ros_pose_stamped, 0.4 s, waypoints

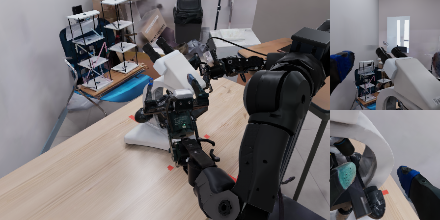R 399 -70 249, 54 84 -8, 77 -46 43, 54. L 277 131 382, 69 -50 53, -59 -81 0, 93. Camera -135 617 768, 53 -59 -61, -75 -66 0
right_pose: {position: {x: 0.3988, y: -0.0703, z: 0.2486}, orientation: {x: -0.552, y: -0.485, z: -0.653, w: 0.183}}
right_gripper: {position: 0.0535}
left_pose: {position: {x: 0.2770, y: 0.1306, z: 0.3824}, orientation: {x: 0.463, y: -0.149, z: 0.831, w: 0.269}}
left_gripper: {position: 0.0930}

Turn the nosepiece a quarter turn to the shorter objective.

right_pose: {position: {x: 0.4204, y: -0.0654, z: 0.2520}, orientation: {x: -0.547, y: -0.484, z: -0.659, w: 0.177}}
right_gripper: {position: 0.0541}
left_pose: {position: {x: 0.2769, y: 0.1306, z: 0.3822}, orientation: {x: 0.463, y: -0.150, z: 0.831, w: 0.269}}
left_gripper: {position: 0.0944}
